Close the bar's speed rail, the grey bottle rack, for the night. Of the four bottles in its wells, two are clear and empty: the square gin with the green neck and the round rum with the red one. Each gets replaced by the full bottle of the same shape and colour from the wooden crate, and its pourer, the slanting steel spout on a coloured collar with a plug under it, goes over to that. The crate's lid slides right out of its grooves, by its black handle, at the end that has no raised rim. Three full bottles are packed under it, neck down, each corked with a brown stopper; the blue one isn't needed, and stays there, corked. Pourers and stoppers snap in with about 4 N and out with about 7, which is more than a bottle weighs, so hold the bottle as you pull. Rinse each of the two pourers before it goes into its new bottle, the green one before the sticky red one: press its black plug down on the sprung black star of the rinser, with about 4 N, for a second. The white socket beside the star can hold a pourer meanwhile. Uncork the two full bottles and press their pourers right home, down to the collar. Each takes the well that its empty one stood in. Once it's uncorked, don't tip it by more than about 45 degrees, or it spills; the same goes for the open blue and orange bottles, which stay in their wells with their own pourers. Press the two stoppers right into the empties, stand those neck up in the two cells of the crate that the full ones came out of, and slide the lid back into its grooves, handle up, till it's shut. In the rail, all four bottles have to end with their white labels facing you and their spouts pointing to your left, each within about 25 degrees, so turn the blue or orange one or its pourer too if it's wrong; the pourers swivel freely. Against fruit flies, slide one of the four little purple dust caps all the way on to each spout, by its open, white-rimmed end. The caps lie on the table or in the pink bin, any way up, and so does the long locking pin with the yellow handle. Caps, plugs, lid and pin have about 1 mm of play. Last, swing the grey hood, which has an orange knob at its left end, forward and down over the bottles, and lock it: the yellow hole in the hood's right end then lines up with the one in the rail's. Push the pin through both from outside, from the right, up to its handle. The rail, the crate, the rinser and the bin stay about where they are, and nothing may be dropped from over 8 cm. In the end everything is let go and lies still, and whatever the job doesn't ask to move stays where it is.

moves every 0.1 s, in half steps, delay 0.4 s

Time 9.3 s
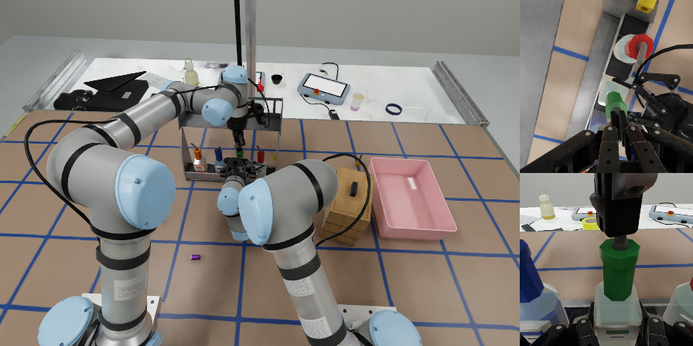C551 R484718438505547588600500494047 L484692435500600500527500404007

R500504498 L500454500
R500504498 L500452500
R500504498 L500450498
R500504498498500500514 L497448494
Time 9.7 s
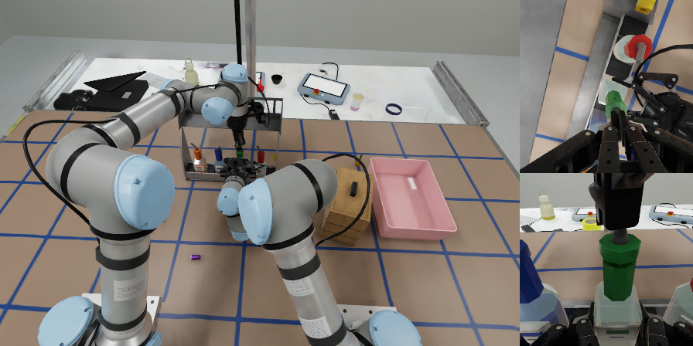C551 R484718438505547588600500494047 L484691435500600500527500404007

R500504498498500500512 L494448491
R500504498498500500512 L491450485
R500504498498500500512 L488452482
R500504498498500500511 L486456478
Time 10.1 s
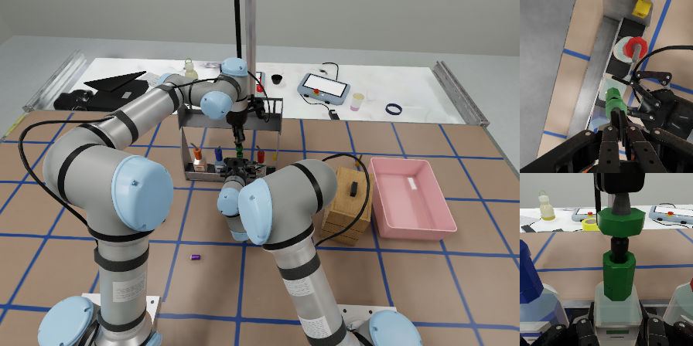C551 R484718438505546588600500494047 L484686435500600500527500404007

L483456475
R500492490 L483460473
R499482482 L480462471
R498472476 L480462471
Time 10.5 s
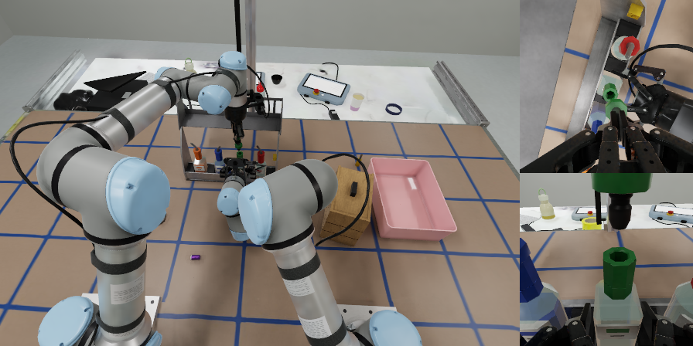C551 R484718438505547588600500494060 L484681434500600500527500404007

R496466470 L480462471
R496462468 L486470478
R498462468 L489478484
R498462466 L494486491
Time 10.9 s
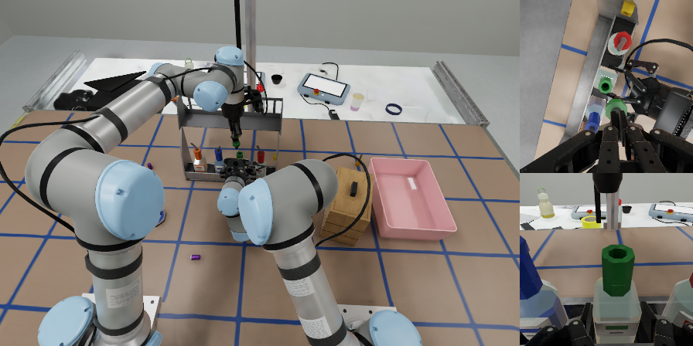C551 R484719437505548588600500494059 L482676431500600501527500404007

R498462466 L497492494
R498460466 L497496496
R500460467 L498498498
R505458471
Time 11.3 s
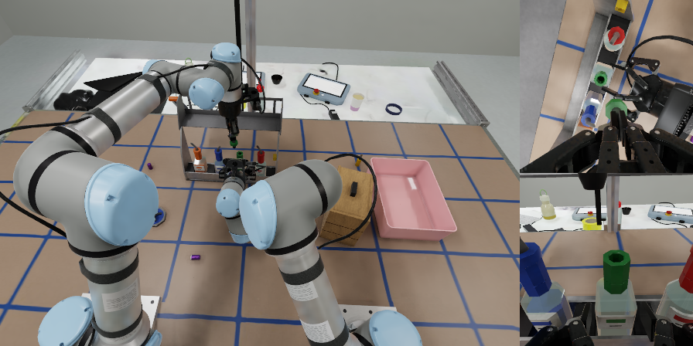C551 R483715434505548588600500494059 L480672428500600501527500404007

R511458473
R516458477
R521460480
R525460483
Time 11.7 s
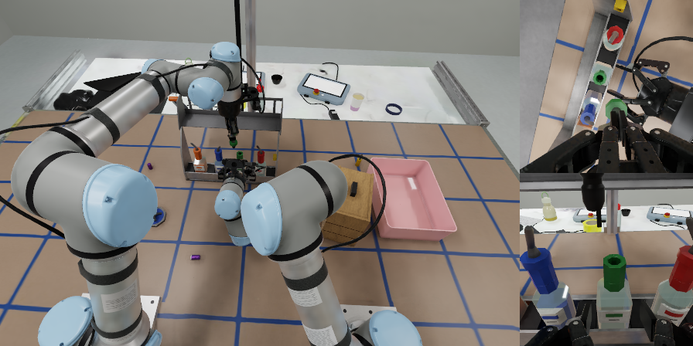C551 R483710429505548588600500494059 L480671428500600501527500404007

R526460485
R523468490
R521470490
R521472490
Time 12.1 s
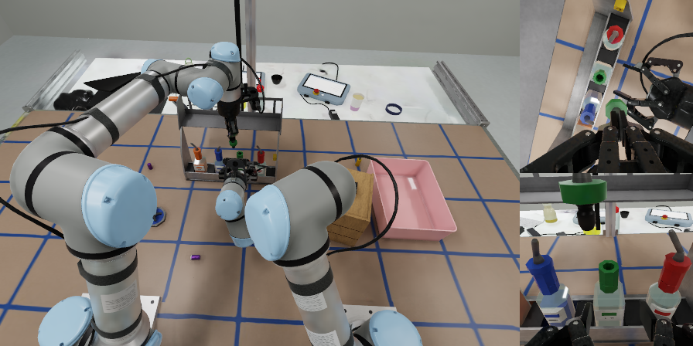C551 R485706426505548588600500494059 L479671428500600501527501404007

R519474490
R519474490
R517474493
R515476493
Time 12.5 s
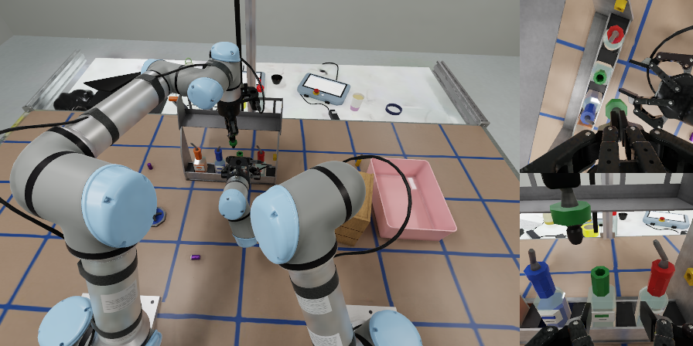C551 R488702425505548588600500494059 L479671428500600501527501404007

R515478493
R513480494
R513480495
R511482496
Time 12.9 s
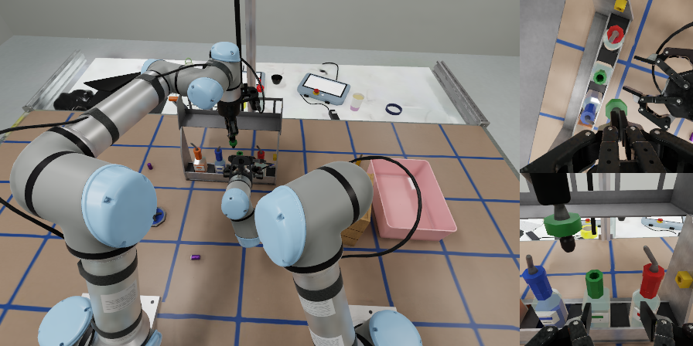C551 R490700424505548588600500494059 L479671428500600501527501404007

R511482496
R509484496
R509486496
R508486497
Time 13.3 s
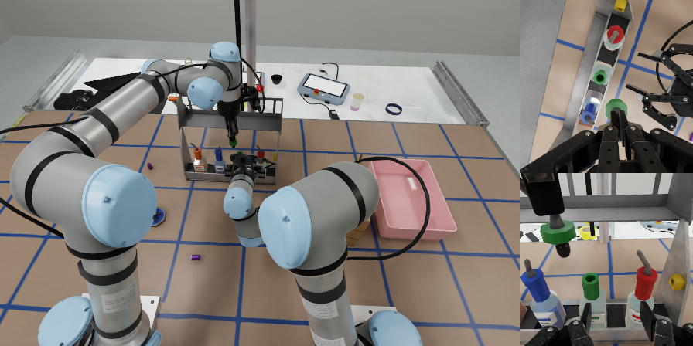C551 R492698423505548588600500494059 L479671428500600501527501404007

R506488497
R506488497
R506488497
R506490499
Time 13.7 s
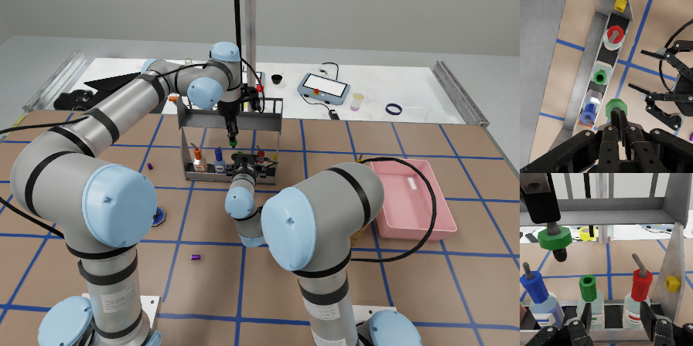C551 R493696422505548588600500494059 L479671428500600501527501404007

R506490499
R506490499
R506490499
R506490497
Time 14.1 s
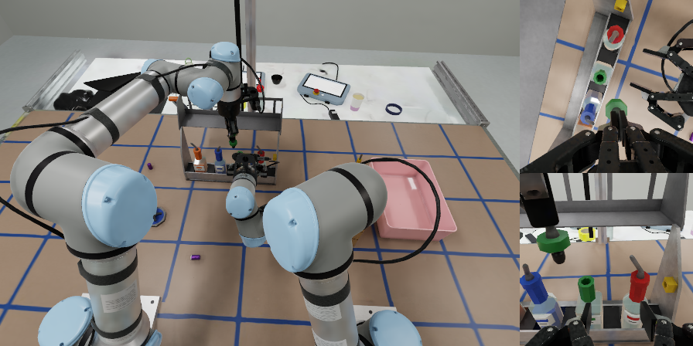C551 R493695422505548588600500494059 L479671428500600501527501404007

R506490497
R506490497
R506490499
R504490499
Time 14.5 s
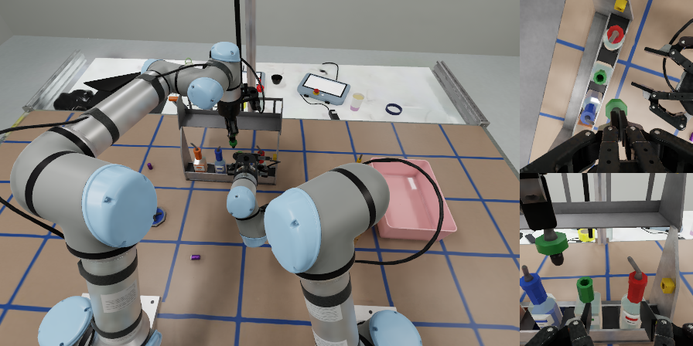C551 R494695422505548588600500494059 L479671428500600501527501404007

R504492499
R502494500
R502494500
R500494500
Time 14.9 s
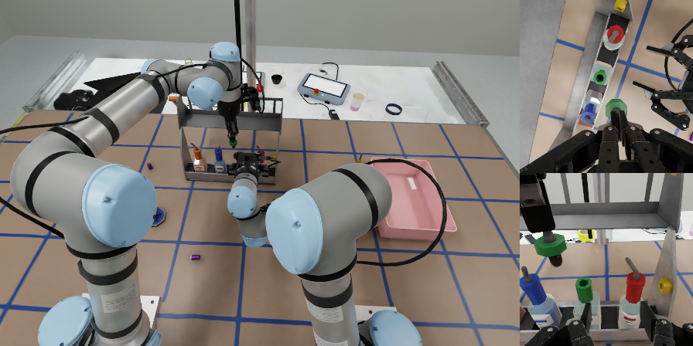C551 R495694421505548588600500494059 L479671428500600501527501404007

R500496500
hold
hold
hold
hold
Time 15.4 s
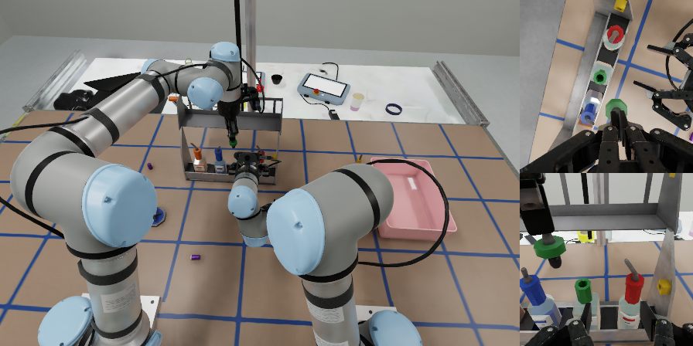C551 R495693421505548588600500494059 L479671428500600501527501404007

R502500502
R512498508497500496500
R525498516493502495500
R543496525488504492500
R563496531482504491500
R582494538476506490500
R603492540470508489500
R623490538465508488500
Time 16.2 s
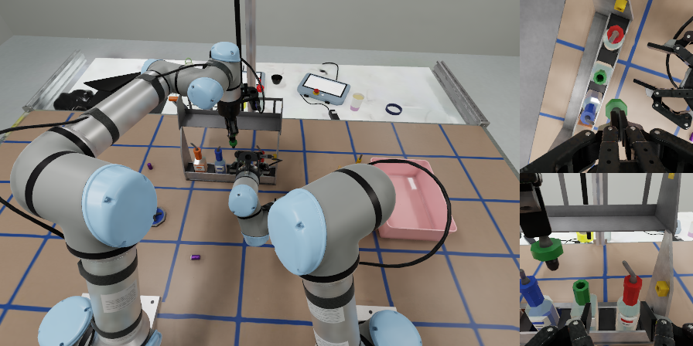C551 R496693422505548588600500494059 L479671428500600501527501404007

R640488531459510489500
R656488520455510490500
R668486505452512493500
R679484489448512495500
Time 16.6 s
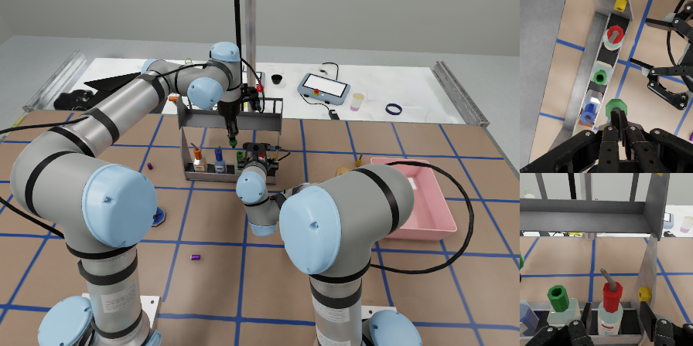C551 R504692425509554583600495492059 L479671428500600501527501404007

R684482470447514498500
R686480449445514502500
R682478428444516504500
R676474406445518508500
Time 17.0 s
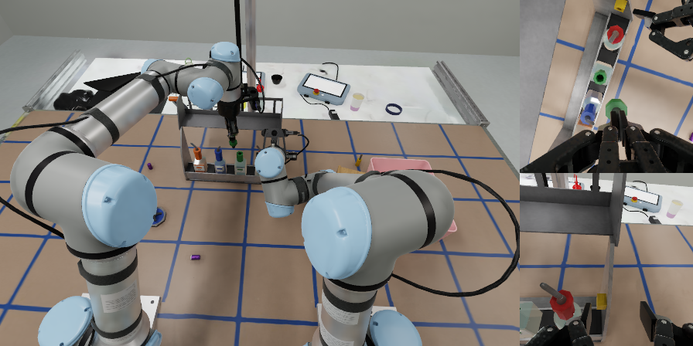C551 R524691429516569571599488489059 L479671428500600501527501404007

R664472388445518512500
R649468373448518516500
R633466359449518520500
R615464353453520523500
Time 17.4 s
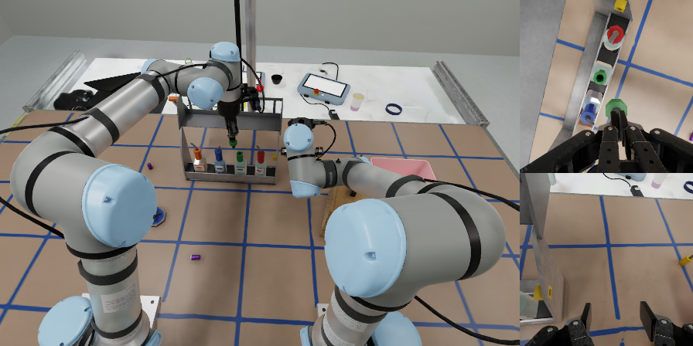C551 R546689424520583552598485486059 L479671428500600501527501404007

R596462350456520524500
R578462351460520526500
R561462356464518525500
R544464366468518524500
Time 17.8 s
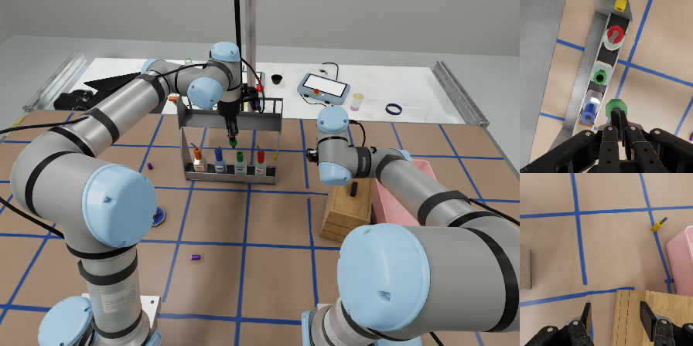C551 R563686412519592533598486483059 L479671428500600501527501404007

R531468380474516523500
R520472399479514520500
R513476418483512515500
R507482442488508512500
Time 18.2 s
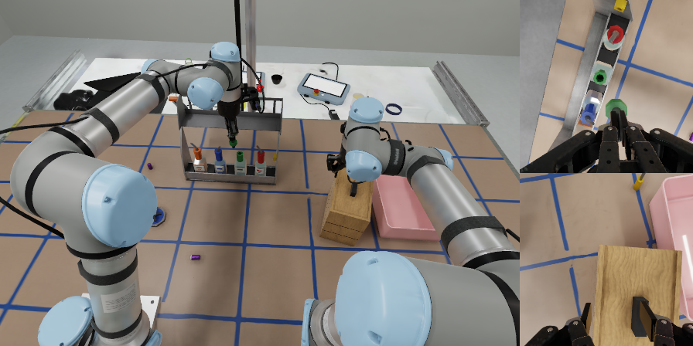C551 R575681394511598514597492477059 L479671428500600501527501404007

R503488463493506507500
R502492479495502505500
R500496490
R499498496
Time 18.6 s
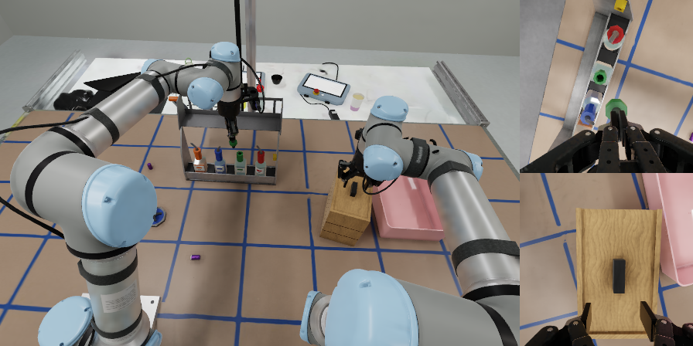C551 R579678380503600503596498471059 L479671428500600501527501404007

hold
hold
hold
hold
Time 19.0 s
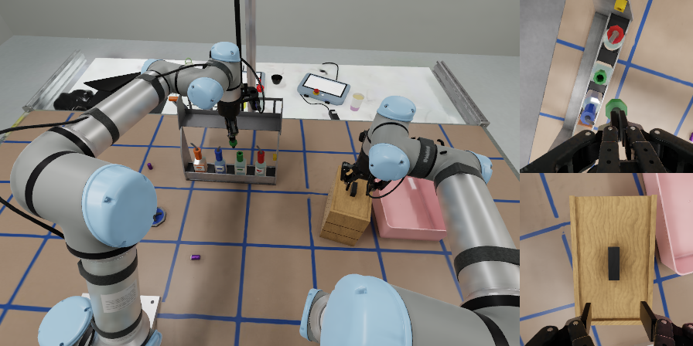C551 R579676376500600500595500469059 L479671428500600501527501404007

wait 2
L492502499
L465512500500502500493
L427528499500506500493
L381544494500512500493
L336564484500516500493
L299582468500520500493
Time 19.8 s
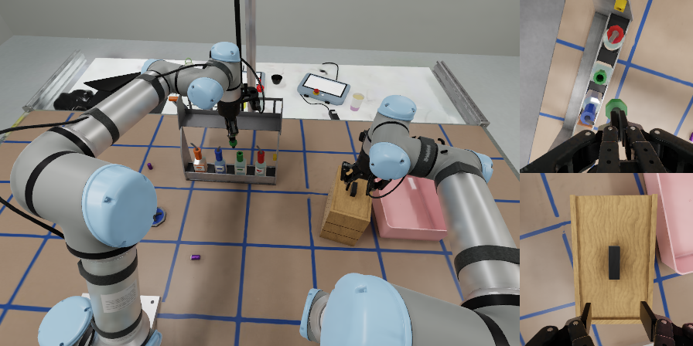C551 R579676376500600500595500469059 L479671428500600501527501404007

L270598447500524500493
L318580450500520500493
L310590429500522500493
L306598408500522502493
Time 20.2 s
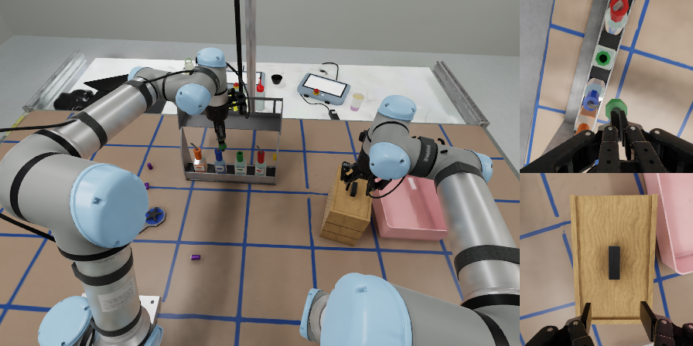C551 R579676376500600499595500469059 L470675427500600500524500403007

L295612381500524502493
L339590400500520502493
L346594382500520502493
L360594371500520502493
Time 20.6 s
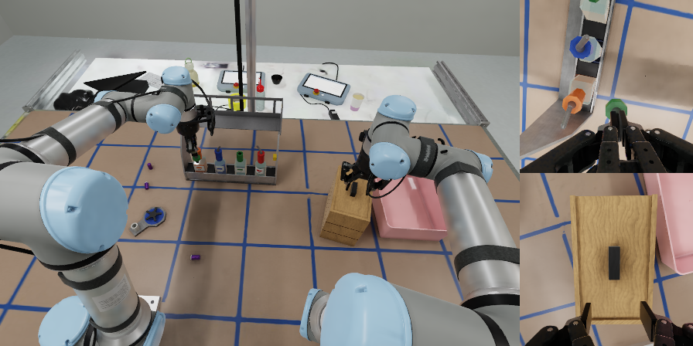C551 R579676376500600500595500469059 L442687421500600500514500401007

L367596362500522500493
L383592361500520500493
L406580375500518500493
L433562403500514500493
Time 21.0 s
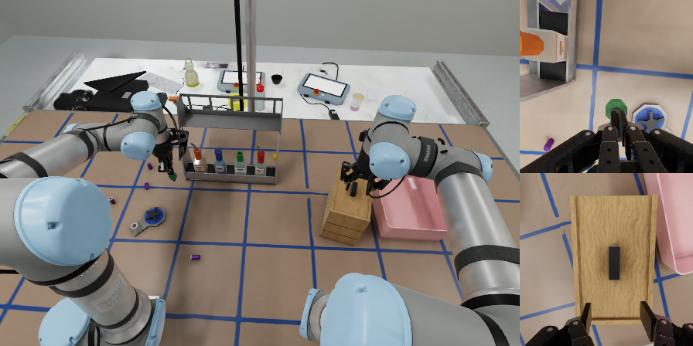C551 R579676376500600500595500469059 L421699408499600500505500400007

L459540434500508500493
L477524462
L488512482
L494504491
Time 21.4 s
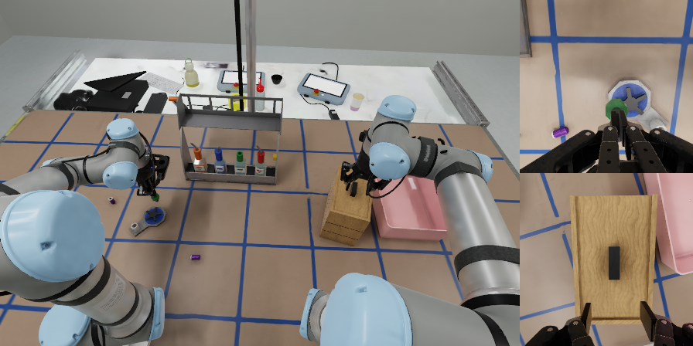C551 R579676376500600500595500469059 L406710392499600500497500400007

L497502496
hold
hold
hold
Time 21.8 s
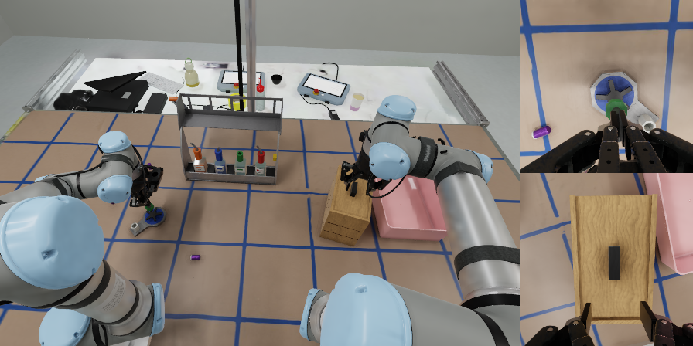C551 R579676376500600500595500469059 L402714386499600500494500400007

hold
R500512500500500500460 L500508502
R500524500500500500460 L500518502
R500524500502500500460 L500518500
R500532500 L502526500
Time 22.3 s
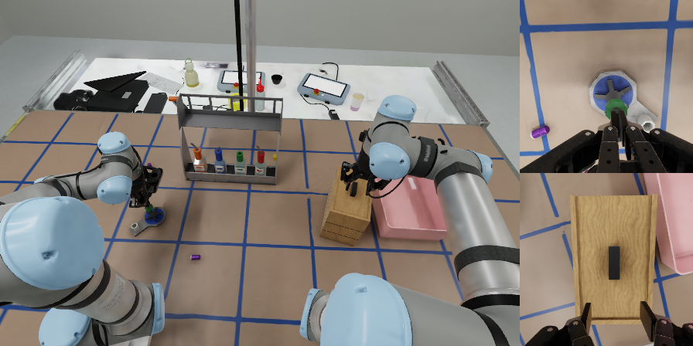C551 R579676376500600500595500469059 L402714386499600500494500400007

R502538500500500500460 L502528500
R502532500500500500472 L502524500
R502536500500500500485 L502524500
R502538500500500500485 L502524500
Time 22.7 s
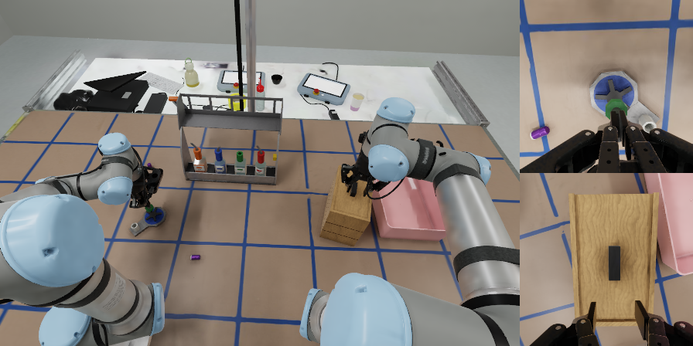C551 R579678376500600500595500469040 L402715386499600501494501400007

R500532502500500500494 L502520500
R500536502 L502518500
R500540502 L502516500
R500532500 L502512498
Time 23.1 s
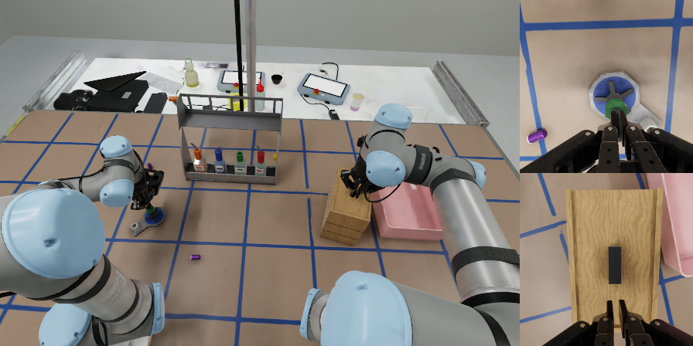C551 R579681376500600500595500469011 L402718386499600501494501400007

R503530508 L502510498
R505528515 L502508498
R509520527 L502508498
R513516536 L502506498
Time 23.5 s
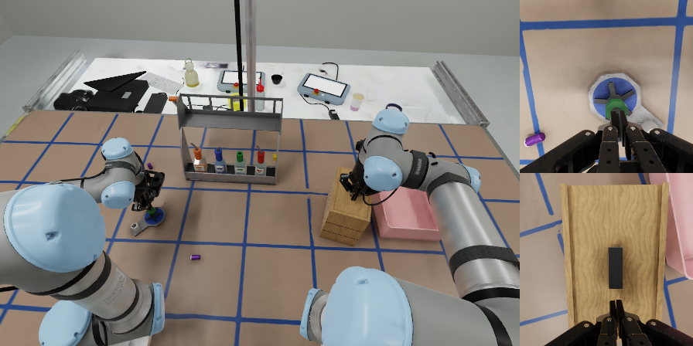C551 R579685376500600500595500469004 L402720386499600501494501400007

R510510533 L500506500
R513504536 L500504500
R513502538 L502504498
R510500533 L502504498
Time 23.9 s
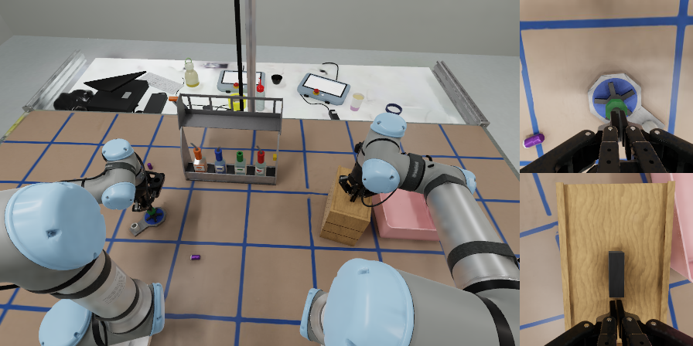C551 R579689377500600500595500469004 L402721386499600501494501400007

R511500537 L502504498
R513500538 L502504498
R510500533 L502504498
R511500537 L502504498
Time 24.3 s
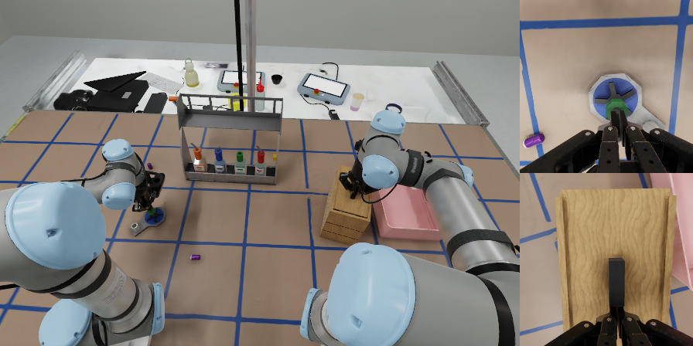C551 R581690381500600500595500469004 L402721386499600501494501400007

R511500539 L502504498
R510498533 L502504498
R510498535 L502504498
R511500539 L502504498
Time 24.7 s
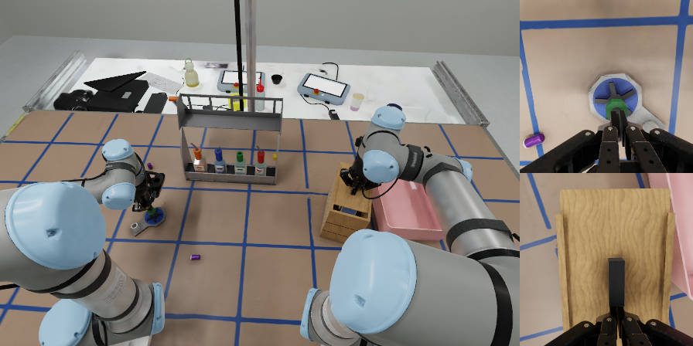C551 R582690385500600500595500469004 L402721386499600501494501400007

R510500533 L502504498
R511500537 L502504498
R513500538 L502504498
R510500533 L502504498
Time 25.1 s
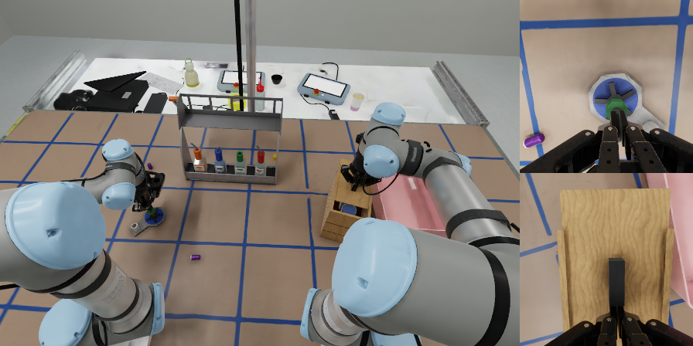C551 R583690389500600500595500469004 L402721386499600501494501400007

R510500535 L502504498
R511500539 L502504498
R510500533 L502504498
R511500537 L502492498
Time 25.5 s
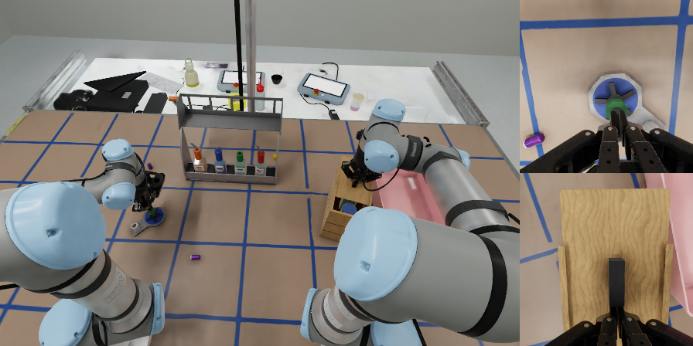C551 R585690393500600500595500469004 L402721386499600501494501400007

R511500539 L502480498
R510500531 L502480498
R510500535 L500470498
R511500539 L498466498
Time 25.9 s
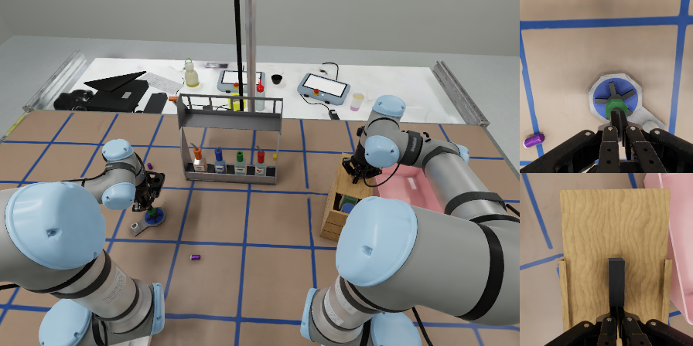C551 R586690396500600500595500469004 L402721386499600501494501400007

R510500531 L498470498
R510500535 L490474492
R511500537 L485476486
R510500531 L485484486
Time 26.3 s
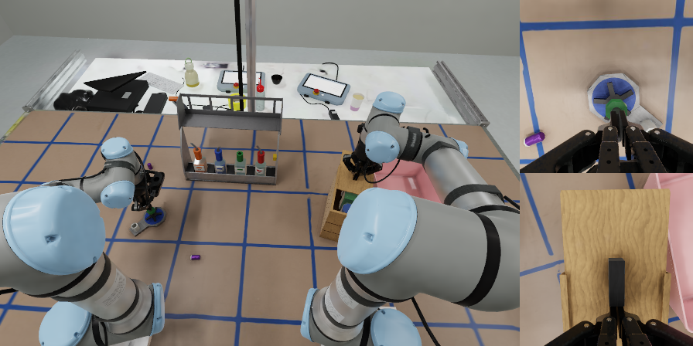C551 R587690400500600500595500469004 L402719385499600500494500400007

R510502535 L480490481
R511502537 L477496474
R510502531 L480498477
R510500533500500500522 L477500476
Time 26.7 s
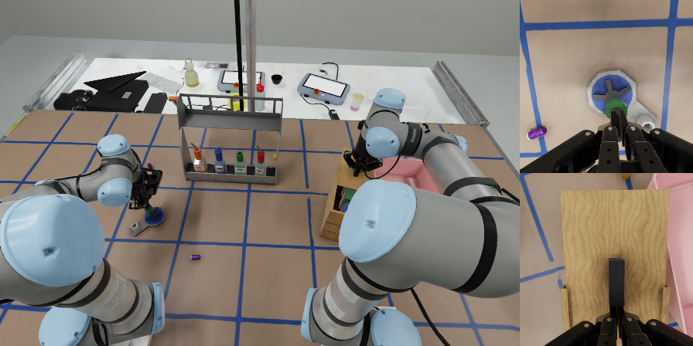C551 R589690405500600500595500469004 L401715385499600500494500400007

R510500533500500500522 L474502472
R507500527500500500522 L480502477
R507500529500500500522 L477502474
R510502531500500500511 L474502472
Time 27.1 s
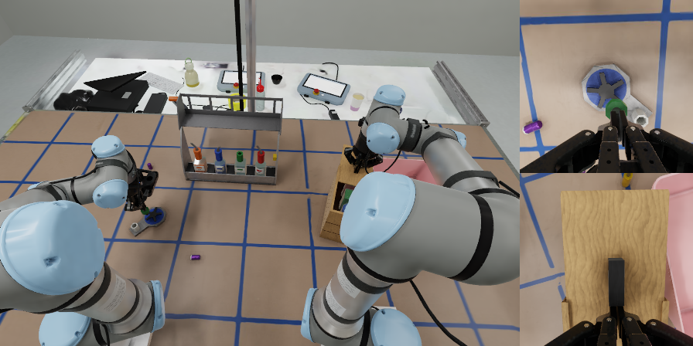C551 R590690408500600500595500469004 L399714382499600500494500400007

R507502525 L480502477
R509502529 L477502476
R510502531 L475502474
R507500525 L480502477
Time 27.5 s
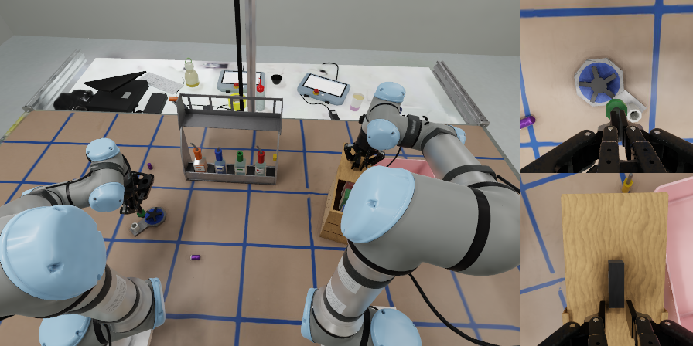C551 R591690411500600500595500469027 L396714380499600500494500400007

R509500529 L477502476
R510500531 L476504472
R510502535500500500474 L479514475
R511502539500500500474 L482524479
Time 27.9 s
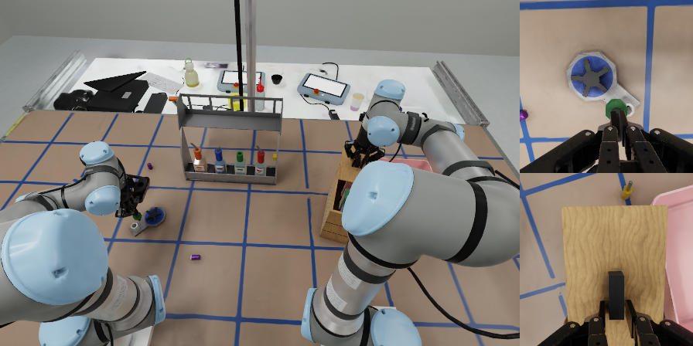C551 R592690415500600500595500469026 L393715376499600501494500400007

R512502543500500500474 L487534486
R512502544 L492542491
R515502546500500500483 L495538495
R515502548500500500483 L497532496
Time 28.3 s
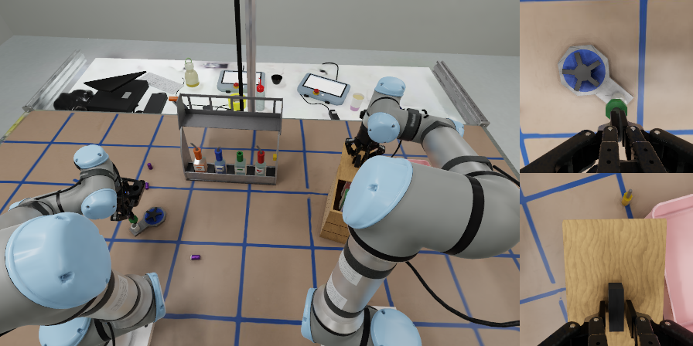C551 R593690418500600500595500469026 L390715373499600500494500400007

R515502548500500500483 L500522498
R515502548 L500516500
R515502548 L500512500
R515500548 L500508500
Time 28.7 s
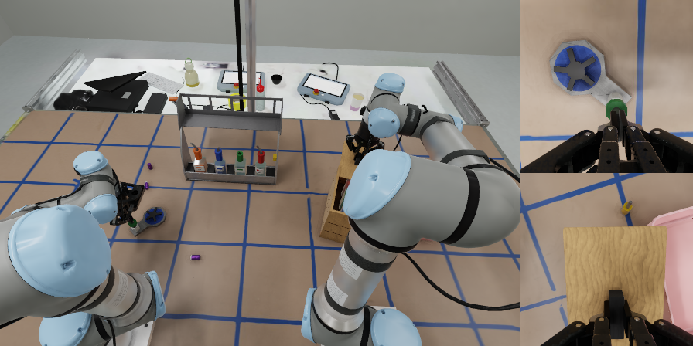C551 R595690423500600500595500469017 L389719372499600501494501400007

R515500548 L500506500500500500519
R515502548 L502504500500500500519
R511502539 L502502500500500500519
R511500537 L502502500498500500519
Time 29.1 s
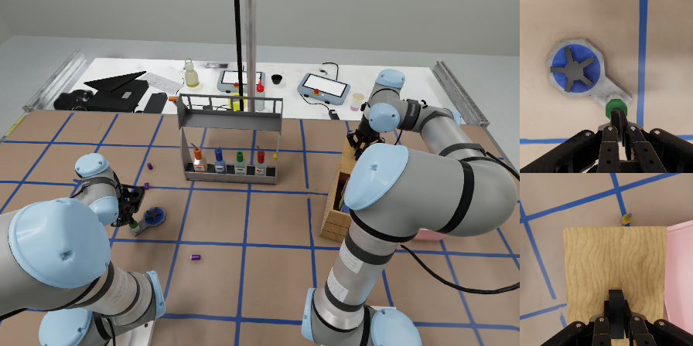C551 R597690429500600500595500469017 L389721372499600501494501400007

R508500533 L502500500498500500513
R508498531 L500500500
R507488527 L498488500
R507480525 L498476500
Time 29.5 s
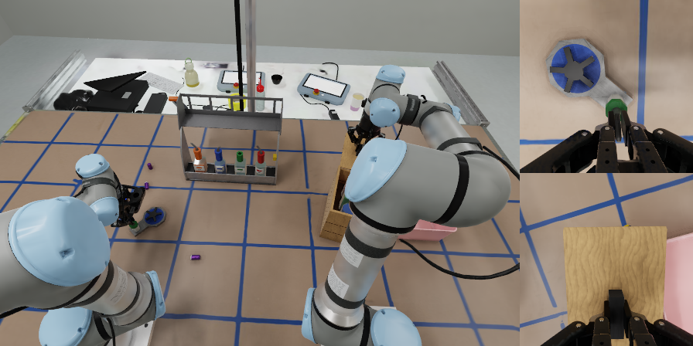C551 R598690434500600500595500469017 L389722372499600501494501400019

R505480517 L498472500
R502486512 L498470500
R501492508 L498474500
R501496504 L498478500
